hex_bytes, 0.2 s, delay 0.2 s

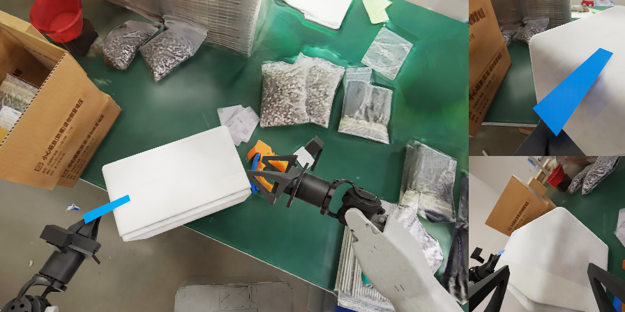R 84 564 132, -87 21 44, 44 75 50, 88. L -265 618 39, 33 36 87, 93 1 -35, 0. Camera 765, 5 96 27, 100 -5 0

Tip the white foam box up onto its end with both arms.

7D77EE8237FF8087FF0008067F780C7DD817802FFF
